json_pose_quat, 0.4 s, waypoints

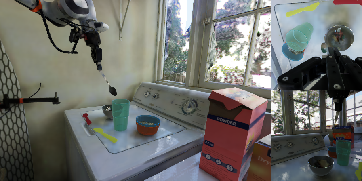R 501 190 295, 19 -17 -97, 9 98 -16, 2. Camera 268 -498 301, 55 82 -16, 83 -55 5
{"arm": {"position": [0.501, 0.190, 0.295], "rotation": [0.098, 0.036, 0.991, -0.083], "gripper": 0.002}}

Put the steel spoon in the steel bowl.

{"arm": {"position": [0.480, 0.230, 0.212], "rotation": [0.226, -0.118, 0.957, -0.135], "gripper": 0.000}}
